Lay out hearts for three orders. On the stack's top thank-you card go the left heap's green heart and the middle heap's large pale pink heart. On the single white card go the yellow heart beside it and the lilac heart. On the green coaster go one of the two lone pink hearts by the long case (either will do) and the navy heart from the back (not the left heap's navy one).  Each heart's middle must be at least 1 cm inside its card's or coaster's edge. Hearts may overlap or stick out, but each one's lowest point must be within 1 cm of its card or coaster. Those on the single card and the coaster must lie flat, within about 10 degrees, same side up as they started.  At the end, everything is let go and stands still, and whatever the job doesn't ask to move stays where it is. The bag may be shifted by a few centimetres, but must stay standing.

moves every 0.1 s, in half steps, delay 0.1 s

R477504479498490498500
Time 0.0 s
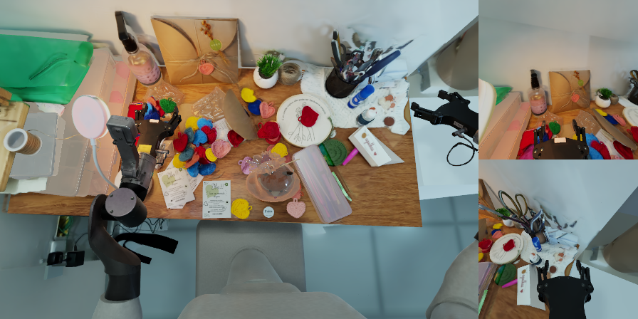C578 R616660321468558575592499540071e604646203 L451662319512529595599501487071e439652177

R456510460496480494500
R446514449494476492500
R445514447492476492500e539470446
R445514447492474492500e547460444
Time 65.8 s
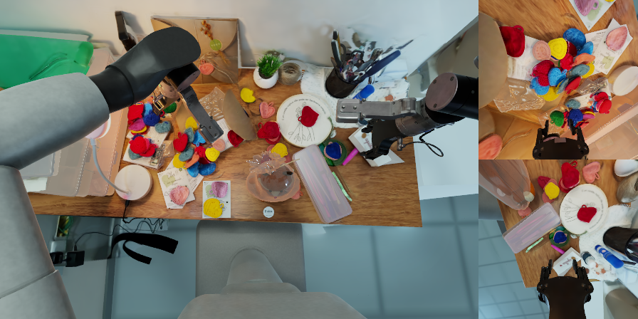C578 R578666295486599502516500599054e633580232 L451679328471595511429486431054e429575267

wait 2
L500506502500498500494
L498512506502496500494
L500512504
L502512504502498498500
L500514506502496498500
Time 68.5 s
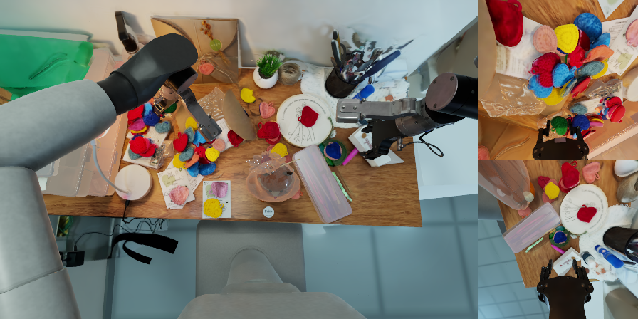C578 R578666295486599502516500599054e633580232 L449686330471595511431488428044e429581268

L500500500500498500488
L500500500500500500488
L500500500500500500494
L500500500500500500494
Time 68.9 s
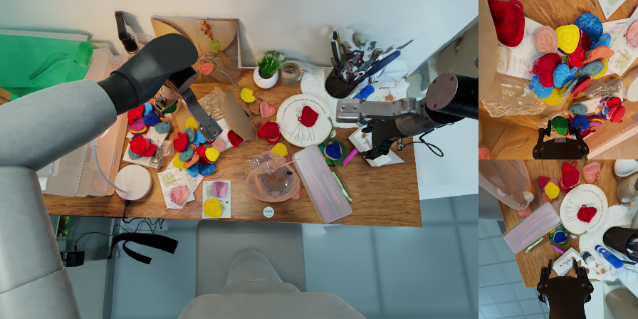C578 R578666295486599502516500599054e633580232 L449686330471595511432488428041e429581268

L500500500500500500494
L500500500500500500504
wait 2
L512472493
L525446485
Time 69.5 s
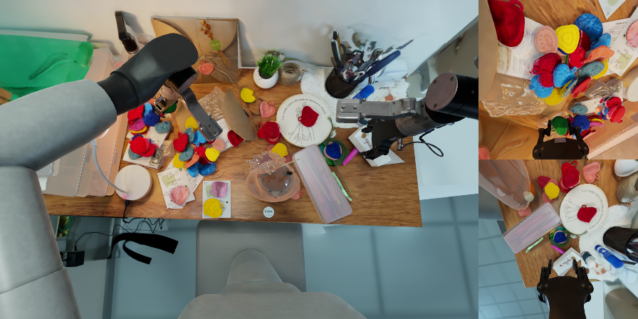C578 R578666295486599502516500599054e633580232 L449686330471595511432487428041e429581268

L529436471500496492500
L522444457499492488500
L509466440495486482500
L505482432493482476500
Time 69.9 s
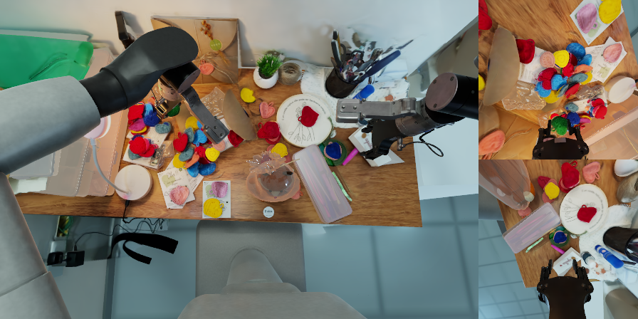C578 R578666295486599502516500599054e633580232 L455675321478597507435491425041e422574264

L499490448495484480500
L499490448495486480500e454482466
L501492438493482476500e444484457
L493494448495486484500
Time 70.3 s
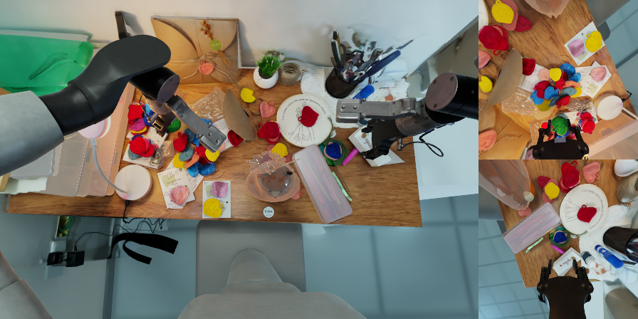C578 R578666295486599502516500599054e633580232 L456674310492600501442496419041e413572258

L493500446495484484500
L495504436495480482500
L493504446497482484500
L491510445498482492500
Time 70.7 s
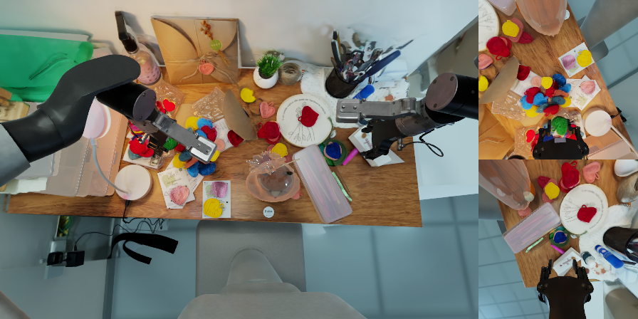C578 R578666295486599502516500599054e633580232 L455675299504600497452500412041e403572250

L487518437500478498500
L486524425498476500500
L490516449498486500500
L492520458498488500500
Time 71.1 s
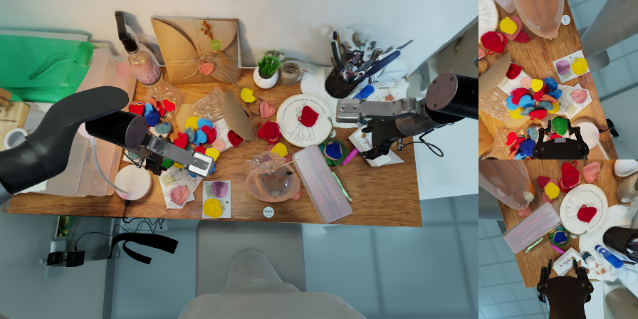C578 R578666295486599502516500599054e633580232 L452678286507600498466500406041e395575241

L490524459500484500500e475528469
L488528453498484500500e476532467
L494522464498486498500
L495514478500492498500
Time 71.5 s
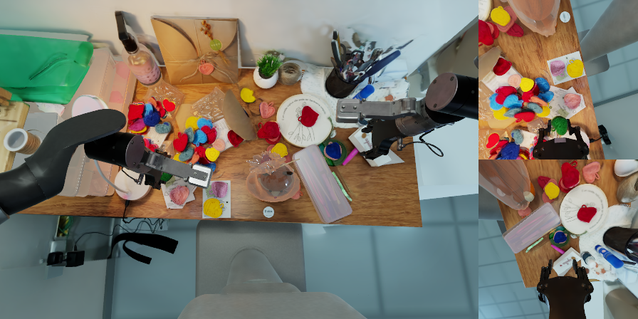C578 R578666295486599502516500599054e633580232 L451682280506600498475500403041e392579237

L499514488
L498518494
L496520494
L496518498
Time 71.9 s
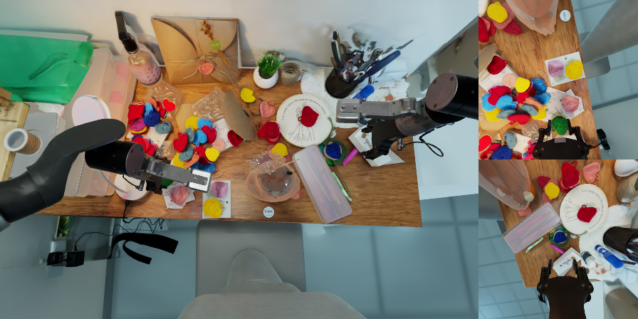C578 R578666295486599502516500599054e633580232 L451685278508600499477501403041e391580236

L498518498
L498518498
L498516496
L498510496
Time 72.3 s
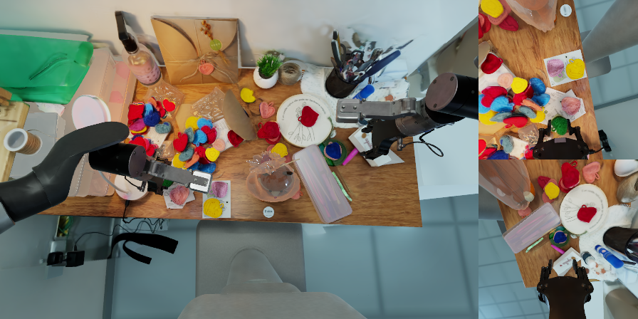C578 R578666295486599502516500599054e633580232 L450688278507600499477501403041e391581237

L498506498
hold
hold
hold
L500502498500500502514
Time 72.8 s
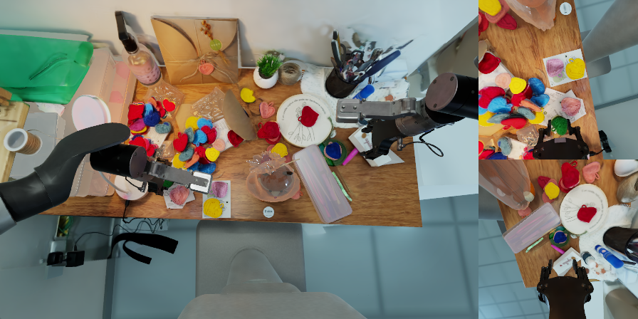C578 R578666295486599502516500599054e633580232 L450689277507600499477501403041e392582237

L500500500500500502508
L500500500500500500505
hold
hold
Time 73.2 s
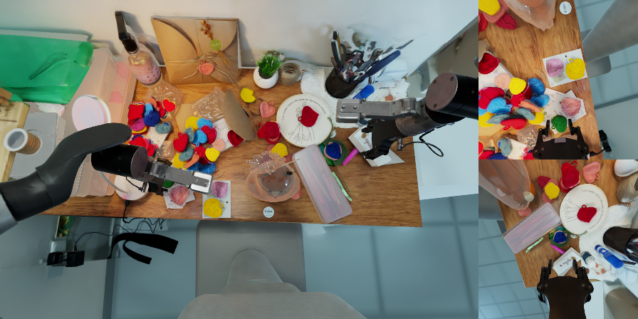C578 R578666295486599502516500599054e633580232 L450689277507600499477500403049e392581237

hold
L500462500
L500424502
L513398519
L523390529
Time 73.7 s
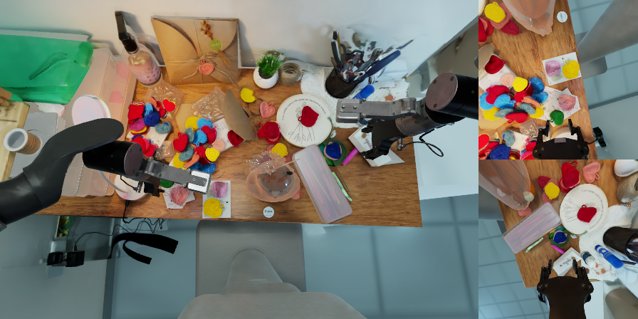C578 R578666295486599502516500599054e633580232 L450680276506600497477499403049e391579235

L517430523
L507474514
L502496502
L502496500
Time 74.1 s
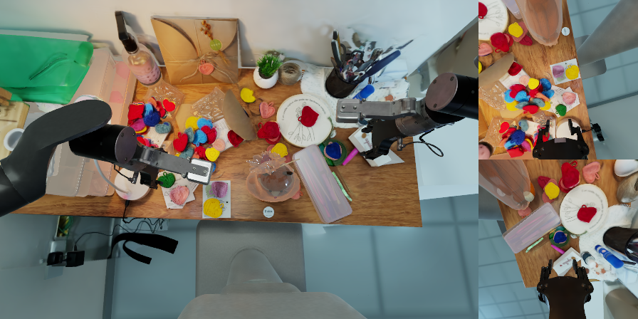C578 R578666295486599502516500599054e633580232 L452669280507600499477500403049e391575234

L502498502
hold
hold
hold
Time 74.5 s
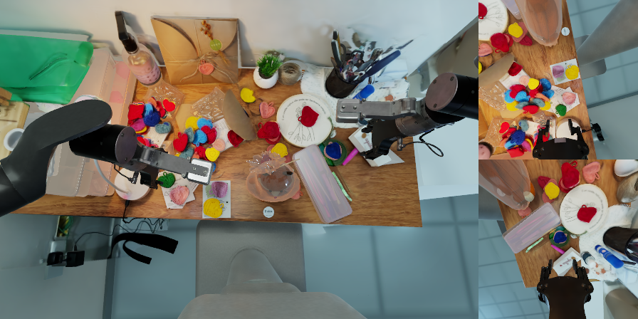C578 R578666295486599502516500599054e633580232 L452669280507600499477500403049e391575234

hold
hold
hold
hold
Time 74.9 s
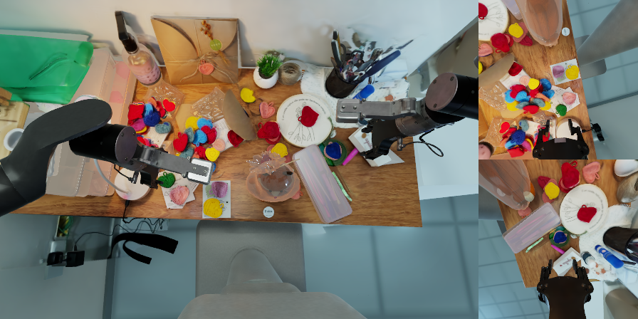C578 R578666295486599502516500599054e633580232 L453669280507600499477500403049e391575234

hold
hold
hold
hold
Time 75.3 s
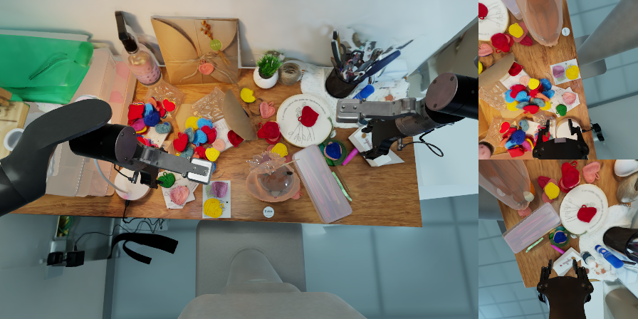C578 R578666295486599502516500599054e633580232 L453669280507600499477500403049e391575234

done
